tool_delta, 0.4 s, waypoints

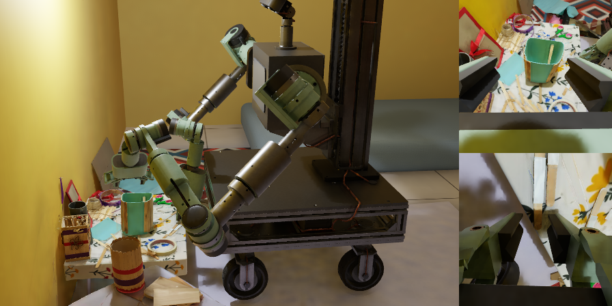R -157 855 1678, -18 98 7, -91 -19 36, 27. L -310 649 1517, -19 65 74, 97 1 24, 68. Base. Head 0 58. Camera 876, 0 34 94, 100 0 0

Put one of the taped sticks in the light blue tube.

R501495512500500500502 L500500500500500500502 B500500500
